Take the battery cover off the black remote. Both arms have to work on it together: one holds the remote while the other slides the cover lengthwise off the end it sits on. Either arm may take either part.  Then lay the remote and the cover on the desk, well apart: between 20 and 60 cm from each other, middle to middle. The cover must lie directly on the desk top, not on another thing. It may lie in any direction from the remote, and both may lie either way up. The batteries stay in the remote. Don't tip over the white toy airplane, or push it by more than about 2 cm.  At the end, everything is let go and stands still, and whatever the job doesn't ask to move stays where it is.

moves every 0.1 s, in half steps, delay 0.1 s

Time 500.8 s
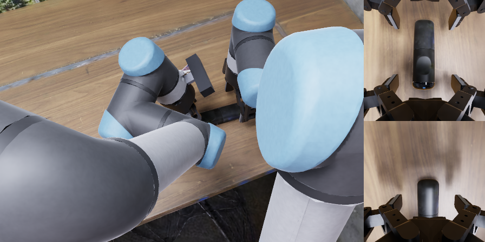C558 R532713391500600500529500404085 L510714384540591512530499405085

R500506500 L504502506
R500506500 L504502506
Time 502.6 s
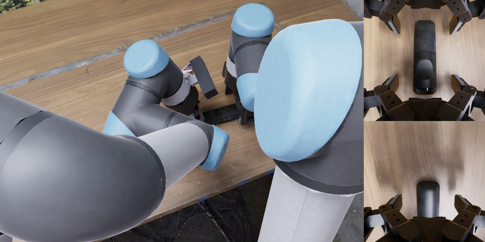C558 R532715390500600500529500404085 L512717385540591512529500404085

hold
R500500500500500500460 L500498500500500500460
R500500500500500500460 L500498500500500500460
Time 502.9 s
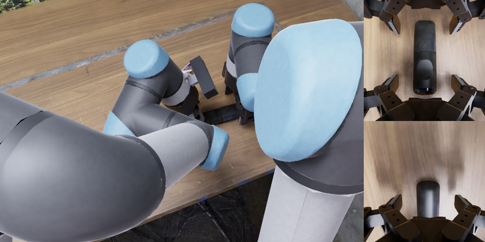C558 R532716390500600500529500404085 L512717385540591512529500404084

R500500500500500500460 L500498500500500500460
R500500500500500500460 L500498500500500500460
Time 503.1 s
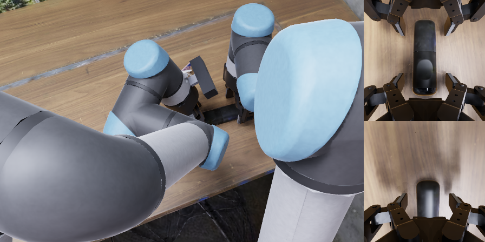C558 R532716390500600500529500404060 L512717385540591512529500404059

R500500500500500500460 L500498500500500500460
R500500500500500500460 L500498500500500500460
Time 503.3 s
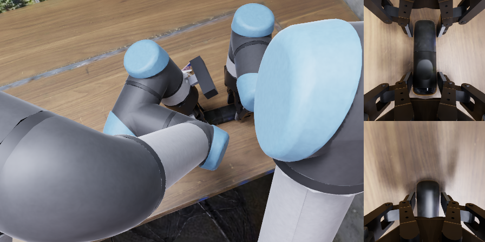C558 R532715390500600500529500404040 L512717385540591512529500404040

R501496498500500500464 L500500500500500500461
R500498500500500500464 L500500500500500500461
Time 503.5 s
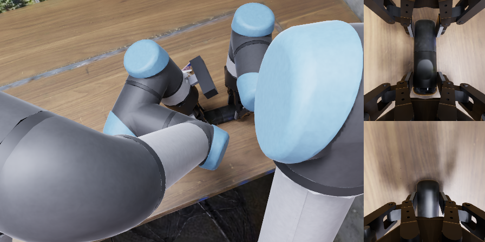C558 R532715390500600500529500404036 L512716385540591512529500404039

R500500500500500500464 L500500500500500500461
R500500500
